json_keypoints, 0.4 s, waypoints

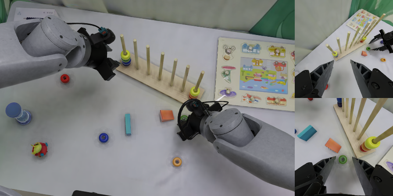R 348 -113 48, 33 37 -87, 74 -67 -1, 44. L 425 105 219, 33 -37 -87, -74 -67 0, 43. Camera 81 -39 1092, 28 4 -96, 16 -99 0
{"right": {"points": [308.0, -157.4, 152.5, 324.0, -91.3, 48.6, 371.2, -134.0, 48.3]}, "left": {"points": [384.4, 149.6, 323.4, 401.1, 83.9, 219.5, 448.0, 126.1, 219.5]}}

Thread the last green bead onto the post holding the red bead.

{"right": {"points": [305.9, -154.6, 121.6, 321.8, -88.4, 17.7, 369.4, -131.5, 17.4]}, "left": {"points": [382.3, 149.4, 324.2, 398.8, 83.4, 220.4, 446.2, 126.0, 220.4]}}
